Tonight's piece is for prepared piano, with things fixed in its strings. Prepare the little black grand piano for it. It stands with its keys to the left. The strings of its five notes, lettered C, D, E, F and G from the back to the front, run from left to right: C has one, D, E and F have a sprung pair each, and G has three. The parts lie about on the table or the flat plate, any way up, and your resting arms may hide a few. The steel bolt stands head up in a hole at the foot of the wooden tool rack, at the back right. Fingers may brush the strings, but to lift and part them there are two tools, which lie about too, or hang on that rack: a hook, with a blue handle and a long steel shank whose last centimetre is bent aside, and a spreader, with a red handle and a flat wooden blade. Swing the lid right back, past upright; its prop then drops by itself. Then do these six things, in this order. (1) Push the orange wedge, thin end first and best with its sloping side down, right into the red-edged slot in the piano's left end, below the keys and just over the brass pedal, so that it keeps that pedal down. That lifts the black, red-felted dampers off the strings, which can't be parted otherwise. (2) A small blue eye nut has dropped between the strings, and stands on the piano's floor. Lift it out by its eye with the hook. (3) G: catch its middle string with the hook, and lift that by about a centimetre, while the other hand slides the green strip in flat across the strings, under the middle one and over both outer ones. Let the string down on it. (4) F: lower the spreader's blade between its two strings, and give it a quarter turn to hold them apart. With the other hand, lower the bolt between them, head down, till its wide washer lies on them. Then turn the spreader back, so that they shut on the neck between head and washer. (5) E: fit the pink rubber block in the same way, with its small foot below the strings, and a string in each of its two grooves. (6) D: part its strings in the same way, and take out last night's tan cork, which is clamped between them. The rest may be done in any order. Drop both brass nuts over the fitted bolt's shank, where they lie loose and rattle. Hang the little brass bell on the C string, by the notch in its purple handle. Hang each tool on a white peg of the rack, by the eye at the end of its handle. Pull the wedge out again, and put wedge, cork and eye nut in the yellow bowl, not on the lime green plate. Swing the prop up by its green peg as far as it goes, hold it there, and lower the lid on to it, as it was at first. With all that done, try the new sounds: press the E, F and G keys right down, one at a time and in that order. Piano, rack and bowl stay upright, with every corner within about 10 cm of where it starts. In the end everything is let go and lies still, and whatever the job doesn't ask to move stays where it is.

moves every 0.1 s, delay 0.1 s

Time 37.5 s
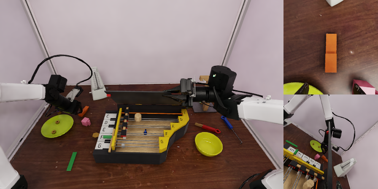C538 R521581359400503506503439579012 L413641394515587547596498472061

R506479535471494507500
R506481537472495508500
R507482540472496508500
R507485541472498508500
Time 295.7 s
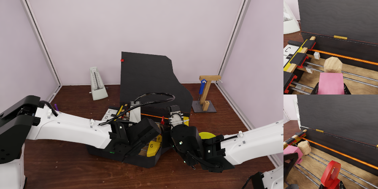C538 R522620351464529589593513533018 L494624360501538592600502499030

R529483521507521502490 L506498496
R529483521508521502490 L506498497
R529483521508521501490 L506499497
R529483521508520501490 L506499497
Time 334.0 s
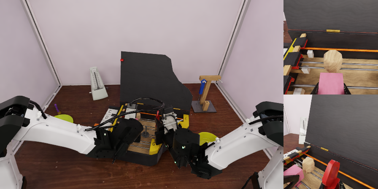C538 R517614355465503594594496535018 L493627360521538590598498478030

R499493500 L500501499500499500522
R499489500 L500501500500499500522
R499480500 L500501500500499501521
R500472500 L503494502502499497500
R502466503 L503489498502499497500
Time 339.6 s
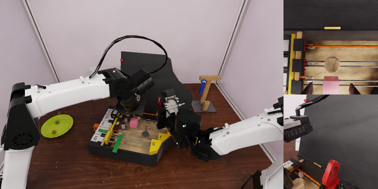C538 R519604365465503594593496535018 L494615365512587548597500476050

L500497500
L500497500
L500497500
L500497500
L500497500
L500497500
L500498500
hold
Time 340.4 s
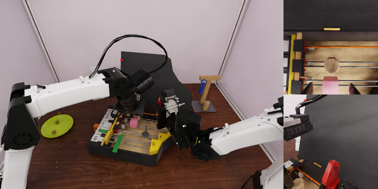C538 R519604365465503594593496535018 L494614365512586549597499476050

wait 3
R500501500
R500503499
R499505499
R499508498
R499511498
R499515498
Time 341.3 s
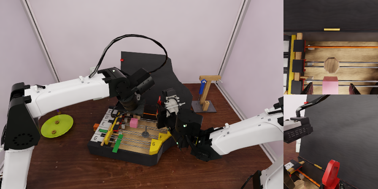C538 R519603365465501594594498535018 L494614365512586549597499476050

R500520499
R500524499498499497490
R500528499498499496490
R500530498497499495490
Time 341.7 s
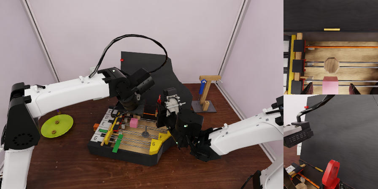C538 R519603365465499594594500535018 L494614365512586549597499476050

R500532497497499495490
R500533497497500495490
R501531497497500495490
R501531498497500495490
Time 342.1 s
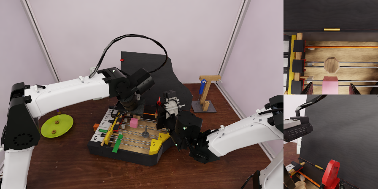C538 R518606366465499594594500535018 L494614365512586549597499476050

R503529498497500495490
R502530498498500496490
R502531497497500495490
R502530497497500495490
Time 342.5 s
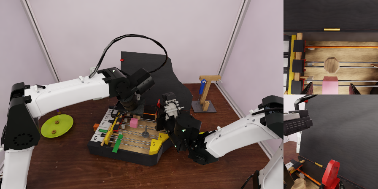C538 R518608366465499594594500535018 L494614365512586549597499476050

R503526497497500495490
R503523497498500496490
R503523497497500495490
R503524498497500495490
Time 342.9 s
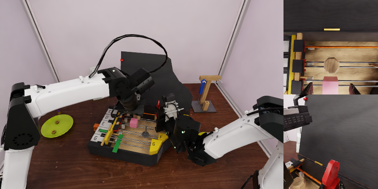C538 R518609366465499594594501535018 L494614365512586549597499476050

R503523497497500495490
R503523497497500494490
R503523497497499494490
R503524498497500494490
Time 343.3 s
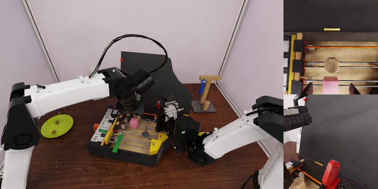C538 R518608366465498594594501535018 L494614365512586549597500476050

R503523498497500494490
R502523497497500494490
R503523497497500494490
R503523497497500494490
R503523498497500494490
R503523498497500494490
R503523497497500494490
R502523497497500494490
R502523497497500494490
R500500500500500500490
hold
hold
hold
hold
R500500500
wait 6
R500500499
R499500498499500498490
R498500498498500497490
R499499498497500495490
R499501498497500494490
R499504498497500494490
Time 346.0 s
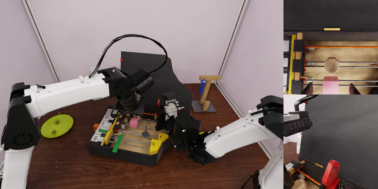C538 R518606366465499594594500535018 L494614365512586549597500476050

R499508498497500495490
R498510498497500495490
R499509498498500496490
R499506498498500497490
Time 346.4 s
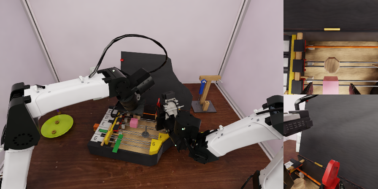C538 R518607366465501594594498535018 L494614365512586549597500476050

R499504498
R499504498
R499504498
R499505498
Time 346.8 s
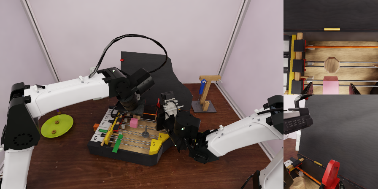C538 R518607366465502594594497535018 L494614365512586549597500476050

R499506498
R500508498
R500509498
R500510498
R501512498
R501513498
R502516499
R503520500
R503524500
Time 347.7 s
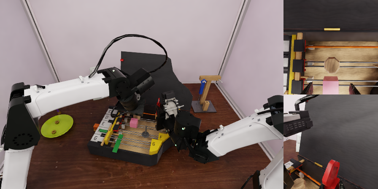C538 R518606366465500594594499535018 L494614365512586549597500476050

R503528500498500497490
R503531499498500496490
R503530498498500496490
R504527498498500496490
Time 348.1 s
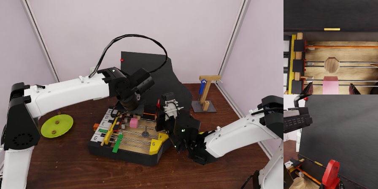C538 R518609366465500594594499535018 L494614365512586549597499476050

R504524498498500497490
R504521499498500497490
R503521499498500496490
R503521499498500496490
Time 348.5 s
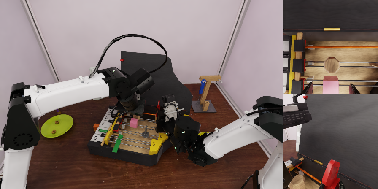C538 R519609366465499594594500535018 L494614365512586549597499476050

R503521498497500496490
R503521498497500495490
R503521498497500495490
R503522499497500495490
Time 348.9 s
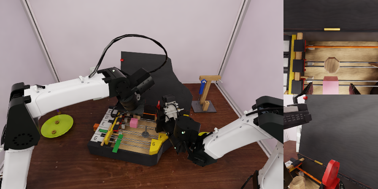C538 R519610366465499594594500535018 L494614365512586549597499476050

R503521499497500495490
R503521499497500495490
R503522498497500495490
R503521498497500495490
R503522498497500495490
R503521499497500495490
R503521499497500495490
R503521499497500495490
R503521498497500495490
R503521498497500495490
R503520498497500495490
R502517499498500496490
R502517499498500496490
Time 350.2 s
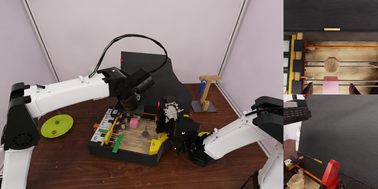C538 R519611365465500594594499535018 L494614365512586549597499476050

R502517499498500496490
R502516499498500497490
R502514499498500497490
R502512499498500497490
R502508499
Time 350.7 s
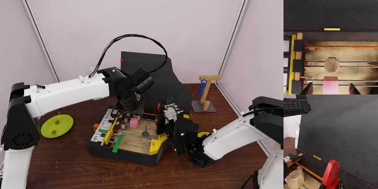C538 R519613365465502594594498535018 L494614365512586549597499476050

R502508499
R502508499
R502508499
R501507499
R501507499
R501507499
R501506500
R501506500
R501506500
R501506499
R501506499
R501506499
R500505500
R500505500
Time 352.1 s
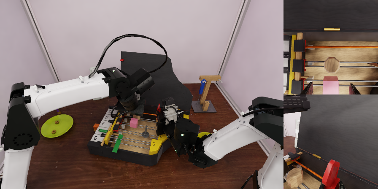C538 R519614365465502594593497535018 L494614365512586549597500476050

R500504500
R500504500
R500504500
R500504500
R500504500
R500504500 L501504502
R500504500 L501508504500498500500
R500504500 L503517508
R500504500 L504523511500497499500
R500503500 L505525510500497499500
L504531510499497500500
L504533508499497501500
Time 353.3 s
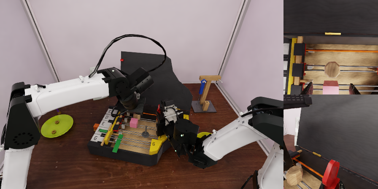C538 R519615365465503593593496536018 L494615368513585550598498478050

L505534508499497502500
L504532506498498502500
L504533505498498503500
L502534505498498503500
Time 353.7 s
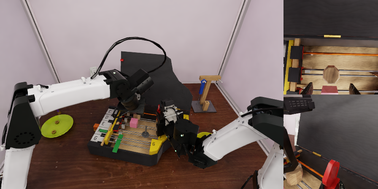C538 R519615365465503593593496536018 L495617369514585551598497479050

L502535505498498503500
L502535505498498504500
L502534505498499504500
L502534505498499503500
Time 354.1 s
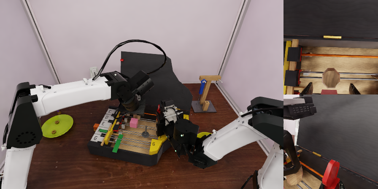C538 R519615365465503593593496536018 L495619370514585551598497479050

L501531504498499503500
L500529503498499503500
L501527502498499503500
L501526501498499504500
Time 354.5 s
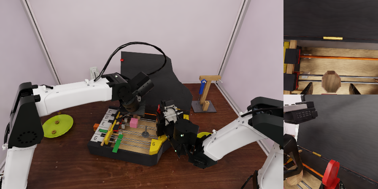C538 R519615365465503593593496536018 L495620371514585551598496480050

L501526500497499504500
L500527500497499504500
L500526500497499504500
L500525500497499504500
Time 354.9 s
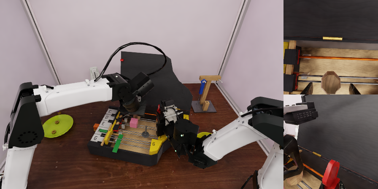C538 R519615365465503593593496536018 L495621371514585551598496480050

L500525500497499504500
L500525500497499504500
L500525500497499504500
L500525500497499504500
L500523500498499503500
L500515500
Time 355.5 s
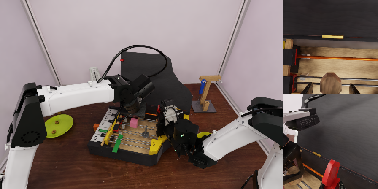C538 R519615365465503593593496536018 L495625371511586549598499480050

L500506500
hold
hold
L501500501501499499460
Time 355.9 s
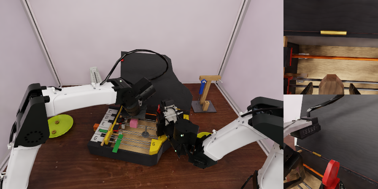C538 R519615365465503593593496536018 L495627371510587549598500480050

L500500501501499499460
L500500500500499499463
L500500500500499499471
L500501500500499499471
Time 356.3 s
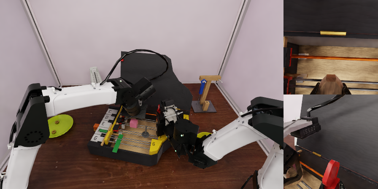C538 R519615365465503593593496536018 L495627371511586549598500480030

L500500500500499499471
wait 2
R501495500501500501490
R503491501502499502490
R503490501502497502490
R502489500503495503490
R500486499503491503490
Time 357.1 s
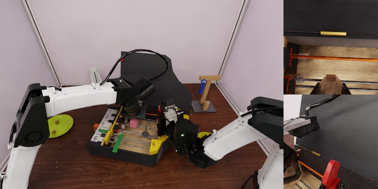C538 R520616366463504593593496537018 L495627371511586549598499480030

R499484498504489503490
R499484498503487502490
R498484497504486502490
R498484497504485502490
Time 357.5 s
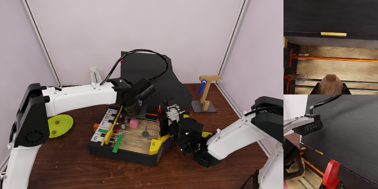C538 R520616365453504588588497547018 L495627371511586549598499480030

R498484497504485502490
R497484497504484502490
R497484497504484501490
R497485497505484501490
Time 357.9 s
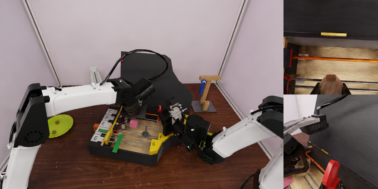C538 R520616365441505581581498559018 L495627371511586550598499480030

R497485497505485501490
R496489497504485500490
R495492498504485500490 L499500498
R494490500504484500490 L499500498
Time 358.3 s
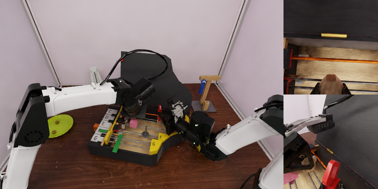C538 R520616365431505572572499569018 L496627372511586550598498481030

R492488501505484501490 L499500498
R492488501505488501490 L499500497
R493488501505488500490 L499500497
R493489501505488500490 L499500497
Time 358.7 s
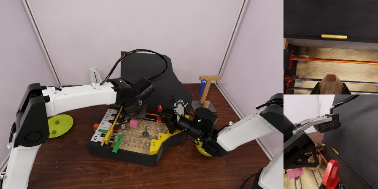C538 R520616365423505564564499577018 L496627372511586550598498481030

R494490502505486500490 L499500497
R493490501505485500490 L499500497
R493491501505484500490 L499500497
R494491501505484500490 L499500497
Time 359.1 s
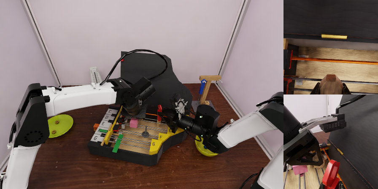C538 R520616365415505553553500585018 L496627372511586550598498481030

R494491501505484500490 L499500497
R494491501505484500490 L498500497
R494491502505484500490 L498500498
R495491502505485500490 L498500498
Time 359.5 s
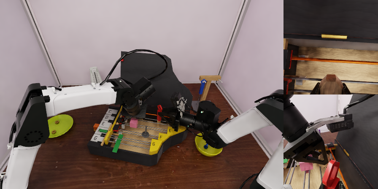C538 R520616365408505539539500592018 L496627372511586550598498481030

R495492502505485500490 L498500498
R496492502506485500490 L498500498
R496492502506485501490 L498500498
R497492502506485501490 L498499498
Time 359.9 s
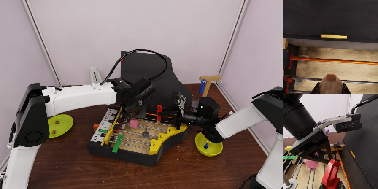C538 R520616365403504525525501597018 L496627372511586550598498481030

R497492503505487501490 L498500498
R497492503505489501490 L498500499
R497493501505494501490 L498500499
R497494499504497500490 L498499499
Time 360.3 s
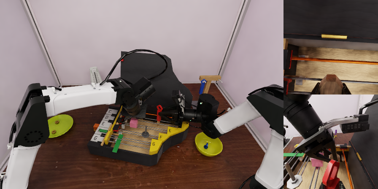C538 R520616365401504516516501599018 L496627372511586550598498481030

R497494499504499500490 L498500499
R497494500504500500490 L498499498
R497494500504500500490 L498500498
R497494500504500500490 L498500498
R498494500504500500490 L498500499
R498494500504500500490 L498500499
R498494501504500500490 L498500499
R499494501504500500490 L498499499
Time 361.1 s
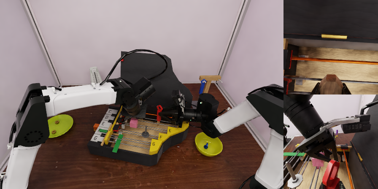C538 R520616365401504516516500599018 L496627372511586550598498481030

R499494501503500501490 L498500499
R499494502503500501490 L498499498
R498494501503500501490 L498499498
R498494501503500501490 L498500498
R498494501503500501490 L498500499
R499494502503500501490 L498500499
R498494501503500501490 L498500499
R498494501503500501490 L498500499
R498494501503500501490 L498500498
R499494502503500501490 L498500499
R499494502503500501490 L501501494
R499494502503500501490 L503502490500500499490
R499494501503500501490 L503501493
R498494501503500501490 L501500496
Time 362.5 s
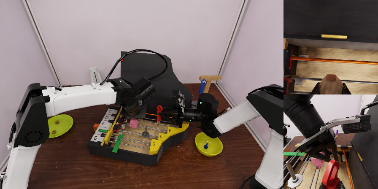C538 R520616364401504515515500599018 L495627371511586550598498481030

R499494502503501501490 L501497496
R499494502503501501490 L502495497
R499494502503501501490 L502493497
R499494502503501501490 L502491497
R499494502503501501490 L503490498
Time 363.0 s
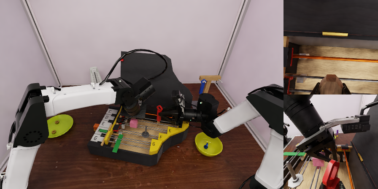C538 R520616364401504515515500599018 L495627371511587549598499481030

R499494502 L505489500
R499494502 L505488500
R499494502 L506486501502500498490
R499495503 L506483502503500498490
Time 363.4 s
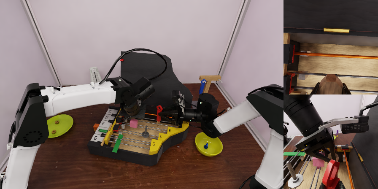C538 R520616364401503515515499599018 L494626370510587547598499481030

R500495503 L506481502503500498490
R500496503 L506482502503500498490
R500496503 L506484502503500498490
R500496502 L506490502503500498490
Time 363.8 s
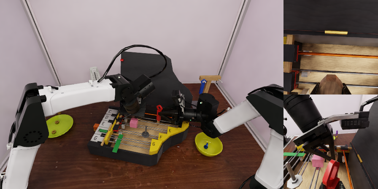C538 R520615365401503516516498599018 L493624369509588546598500481030

R500497501 L508494503504500497490
R500497501 L510494505504500496490
R500497501 L510494505504500496490
R499497501 L510494505505500496490
R500497501 L510493505505500496490
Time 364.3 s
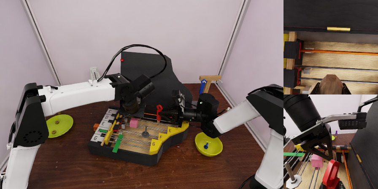C538 R520615365401503516516498599018 L493624369509588546598500481030

R500497501 L510494506505500496490
R500497500 L510494506505500496490
R500497500 L510494505505500496490
R500497500 L510494505505500496490
R500497500 L510494506505500496490
R500497500 L510494506505500496490
R500497500 L510494505505500496490
R500497500 L510494505505500496490
R500497500 L510494506505500496490
R500497500 L510494506505500496490
R500498500 L509494506505500496490
R500498500 L510494506505500496490
L510494506505500496490
L510494505505500496490
L509493507505500496490
L509493508505499496490
R499494498501500501490 L509491510505499496490
R499490497502501501490 L510489512505499496490
R498490496502502502490 L510484512505499496490
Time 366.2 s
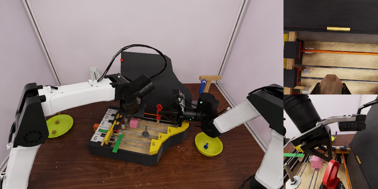C538 R520613365401501517517496599018 L493623369509588546598500481030

R497493496501504501490 L510479512505499496490
R497500497499508501490 L510477511505500496490
R499505498497512500490 L508478509504500497490
R501510498495515499490 L507482508504500498490
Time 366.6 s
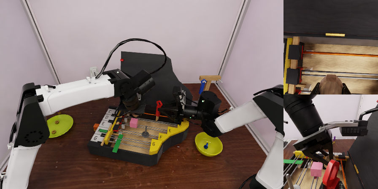C538 R519606365402496521522490597018 L494618370511588547598498481030

R502519497492516498490 L507485508503500499490
R502522498491516498490 L507490508503500499490
R503524500490516498490 L507494508503499499490
R504525500490517497490 L506497508504499499490
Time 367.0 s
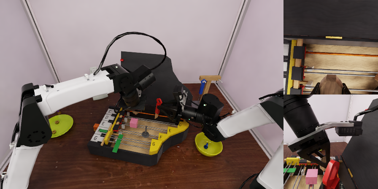C538 R518605364406494534535491593018 L494615370510588547598499481030

R504524500490517497490 L507497508504500498490
R504524499491517497490 L508496509504500497490
R505526500490517497490 L508496510505499497490
R506529500490517496490 L508496509505499497490
